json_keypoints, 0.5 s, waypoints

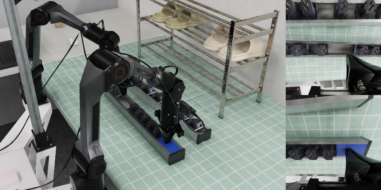R 294 -268 55, -3 -1 -100, 1 -100 1, 0. L 282 23 92, 18 -6 -98, 1 -100 6, 0. Camera -214 -938 777, 44 72 -54, 85 -52 0
{"right": {"points": [297.7, -267.6, 175.1, 293.9, -258.4, 55.1, 294.0, -278.4, 55.2]}, "left": {"points": [260.9, 29.7, 210.0, 282.3, 13.1, 92.6, 282.1, 33.1, 91.5]}}

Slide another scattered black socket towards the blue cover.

{"right": {"points": [287.3, -269.1, 152.3, 273.9, -260.9, 32.9, 274.1, -280.9, 33.2]}, "left": {"points": [265.2, 107.9, 207.0, 286.0, 91.6, 89.5, 285.9, 111.6, 88.5]}}
